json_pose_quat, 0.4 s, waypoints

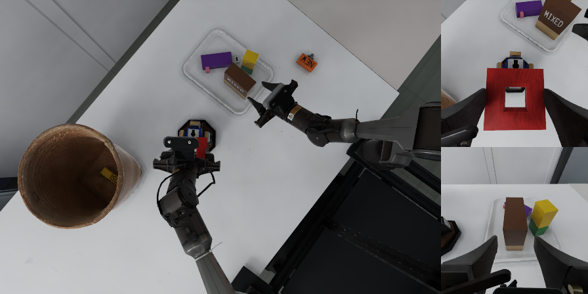R 388 -201 100, 86 -4 -50, -4 -100 0, 58. L 425 63 166, 30 -40 -87, -80 -60 -1, 87. Camera 335 44 938, 5 -6 -100, -77 -64 0
{"right": {"position": [0.388, -0.201, 0.100], "rotation": [0.010, 0.867, -0.018, 0.499], "gripper": 0.058}, "left": {"position": [0.425, 0.063, 0.166], "rotation": [0.113, 0.864, -0.432, 0.233], "gripper": 0.087}}

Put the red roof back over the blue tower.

{"right": {"position": [0.389, -0.201, 0.100]}, "left": {"position": [0.449, 0.031, 0.163], "rotation": [0.115, 0.862, -0.437, 0.230], "gripper": 0.046}}
